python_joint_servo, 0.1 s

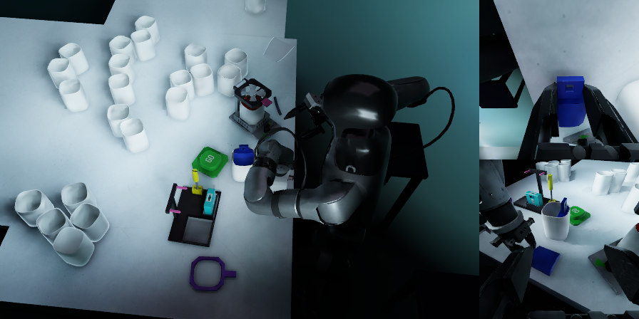R joints 49 -57 -15 -38 44 -6 26, 175 -167 137, 70 60 -37, 65 -76 -1, 79. L joints -75 17 -76 0 74 -75 -42, 177 -46 16, 6 -18 -98, 97 24 1, 28. Camera 58 608 1090, 20 -53 -83, -94 -35 0
right.servo_j([0.852, -0.993, -0.253, -0.662, 0.769, -0.105, 0.457])
right.gripper.move(0.079)
left.servo_j([-1.305, 0.291, -1.318, -0.001, 1.293, -1.302, -0.727])
left.gripper.move(0.028)

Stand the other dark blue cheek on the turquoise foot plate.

right.gripper.move(0.080)
left.servo_j([-1.309, 0.289, -1.323, -0.007, 1.288, -1.301, -0.737])
left.gripper.move(0.016)
